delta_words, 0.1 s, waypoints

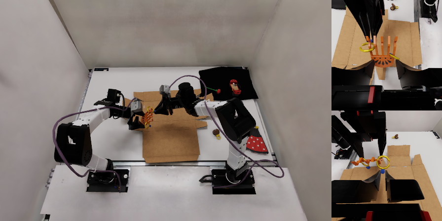R -65 801 520, -98 21 -4, -3 6 100, 10. L -130 816 477, 89 45 9, 9 1 -100, 70. Camera 946, -2 84 54, 100 2 0

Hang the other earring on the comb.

R left 10 down 7 away 6 tipaway 0 close 10 L left 5 down 5 away 1 tipnear 1 ccw 1 tipleft 2 close 42
